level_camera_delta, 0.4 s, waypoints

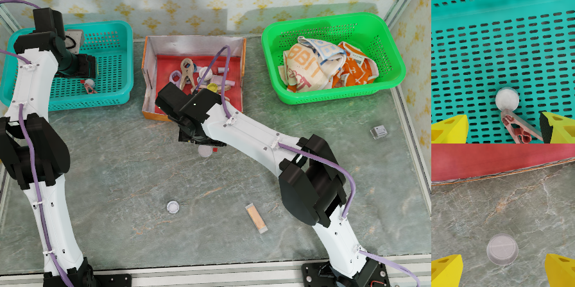R -34 778 360, 5 95 30, 99 -2 -11, 65. L -394 775 561, -7 91 41, 100 6 3, 56. Camera 858, -1 92 39, 100 1 0

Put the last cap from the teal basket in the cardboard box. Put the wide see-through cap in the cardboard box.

R495498481496500504501 L500496500501500500501
